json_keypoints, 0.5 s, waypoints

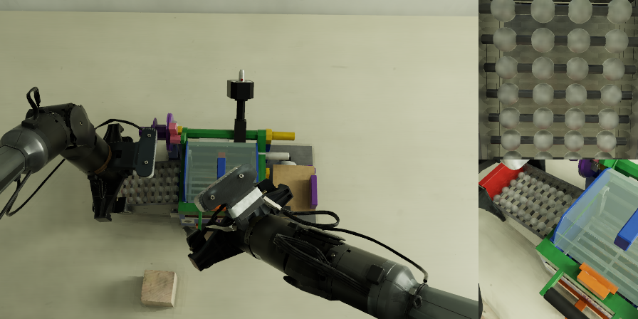R 229 8 170, 48 48 -73, 65 -76 -8, 98. L 312 165 51, -1 -26 -97, -100 1 1, 80. Camera 3 2 849, 42 -3 -91, 0 -100 4
{"right": {"points": [171.8, -49.8, 257.6, 190.9, 53.1, 174.3, 267.4, -36.6, 165.0]}, "left": {"points": [313.3, 195.7, 167.0, 261.9, 165.3, 51.5, 362.0, 164.5, 50.5]}}

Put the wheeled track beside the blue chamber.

{"right": {"points": [171.6, -50.0, 258.0, 190.7, 53.3, 174.8, 267.4, -37.6, 165.1]}, "left": {"points": [312.9, 196.1, 155.0, 280.8, 165.1, 39.6, 341.1, 164.3, 38.8]}}
